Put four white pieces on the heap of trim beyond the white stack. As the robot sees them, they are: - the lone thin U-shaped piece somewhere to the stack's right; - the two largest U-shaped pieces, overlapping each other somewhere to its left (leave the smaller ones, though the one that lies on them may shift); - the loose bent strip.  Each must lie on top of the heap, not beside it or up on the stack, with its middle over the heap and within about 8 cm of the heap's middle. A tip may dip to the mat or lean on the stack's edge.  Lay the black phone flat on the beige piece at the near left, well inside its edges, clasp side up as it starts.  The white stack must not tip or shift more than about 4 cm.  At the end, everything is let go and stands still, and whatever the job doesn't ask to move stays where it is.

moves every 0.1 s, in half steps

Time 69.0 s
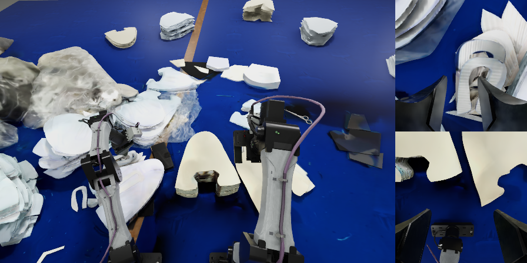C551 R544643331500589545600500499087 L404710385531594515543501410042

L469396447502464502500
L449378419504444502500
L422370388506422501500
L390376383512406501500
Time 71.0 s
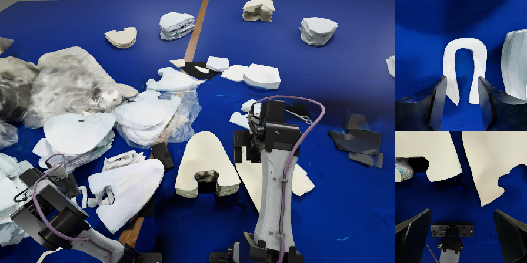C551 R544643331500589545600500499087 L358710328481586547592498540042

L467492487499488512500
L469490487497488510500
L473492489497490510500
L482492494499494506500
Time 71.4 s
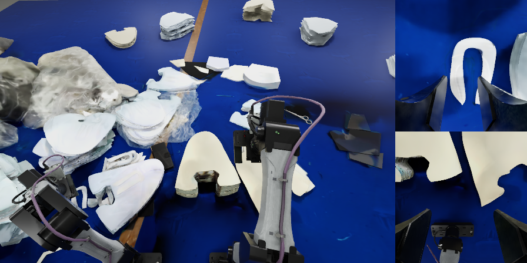C551 R544643331500589545600500499087 L355710327476586545590502544042

L488492499499496506500
L494494499
L498494502
L500494502
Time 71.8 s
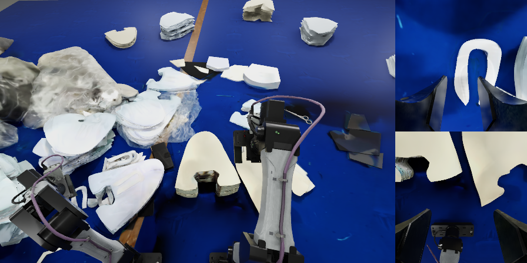C551 R544643331500589545600500499087 L354710326474586544589504545042

L502496502
L502496502
L502496502
L502496502
L502496502
L502496502
L502496502
L502496500
L500496500
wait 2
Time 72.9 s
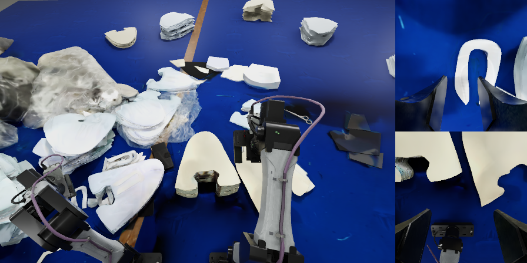C551 R544643331500589545600500499087 L354709326474586544589504546042

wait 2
L501504494500500498500
L499506488498500496500
L499512486499502494500
L499518484497502494500
L505526486495502491500
L511536491495504487500
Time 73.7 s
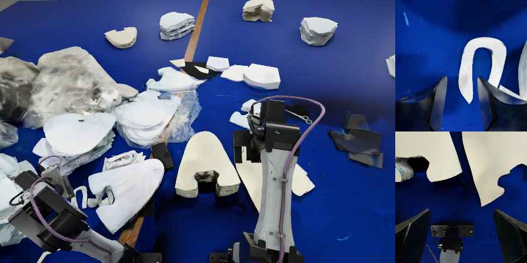C551 R544643331500589545600500499087 L353709325473586544588504547042

L513540491493504487500
L515546491493504485500
L515550491493504485500
L515552489492504483500
L515548491493504485500
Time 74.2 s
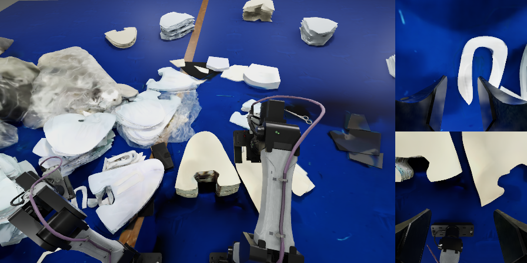C551 R544643331500589545600500499087 L353711324474586543588503546042

L515546491493502485500
L515542491493502485500
L515544491493502485500
L515542491493502485500
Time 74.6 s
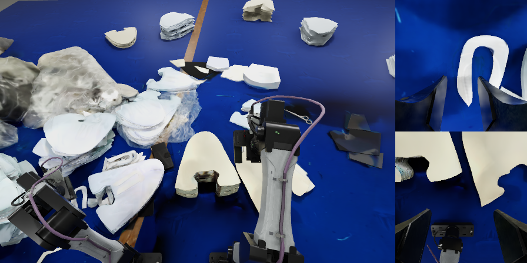C551 R544643331500589545600500499087 L353713324475587542589503546042

L515540491495502487500
L515536491495502487500
L513534491495502487500
L513536491495502487500
L513536491495502487500
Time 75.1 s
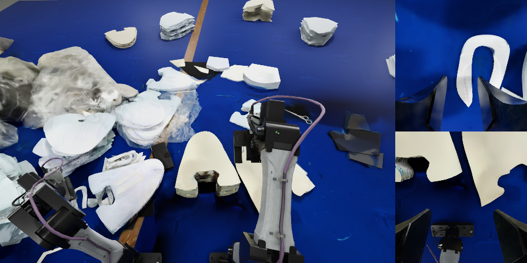C551 R544643331500589545600500499087 L354714324476588542588502547042

L513530493495502489500
L510518497497504492500
L508506501
L506504501
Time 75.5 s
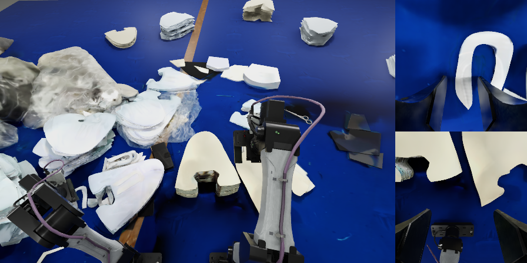C551 R544643331500589545600500499087 L354717323479589541589500546042

L506504501
L504504500
L504504500
L504504500
